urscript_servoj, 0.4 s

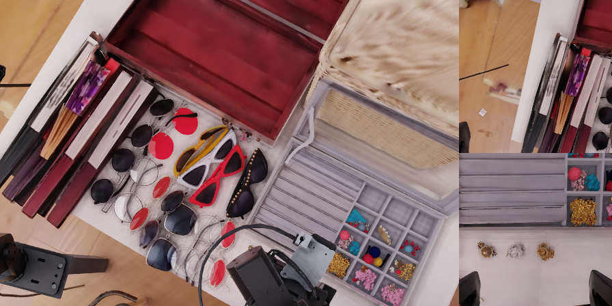R joints 46 62 51 -69 21 58, 164 -186 136, 38 -8 -92, -13 -99 3, 79. L joints 12 76 99 -83 7 11, 272 372 317, 51 5 -86, 10 -100 0, 98. Camera 139 -82 1093, 18 7 -98, 35 -94 0
servoj([0.8070, 1.0860, 0.8936, -1.1965, 0.3645, 1.0075]) # right
rq_move(50) # right
servoj([0.2137, 1.3339, 1.7351, -1.4464, 0.1210, 0.1977]) # left
rq_move(0) # left

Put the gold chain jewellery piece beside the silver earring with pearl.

servoj([0.8127, 1.1040, 0.9325, -1.2148, 0.3260, 1.0104]) # right
rq_move(47) # right
